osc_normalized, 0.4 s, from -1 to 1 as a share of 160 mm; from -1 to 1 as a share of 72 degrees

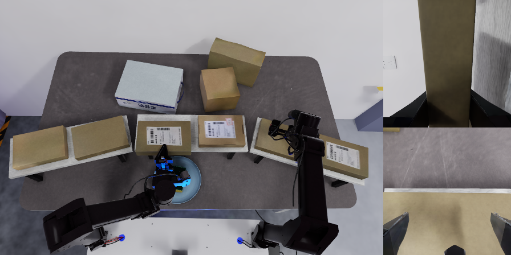R 382 -408 189, 59 -17 -79, -29 -96 0, 91. L 296 63 189, 100 2 -7, -7 1 -100, 35. Camera -13 0 1041, 42 -4 -91, 0 -100 4

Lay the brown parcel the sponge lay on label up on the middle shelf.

[0.388, -0.115, -0.122, 0.000, 0.002, 0.000, -1.00, -0.003, -0.011, -0.244, 0.000, 0.000, 0.000, 0.48]
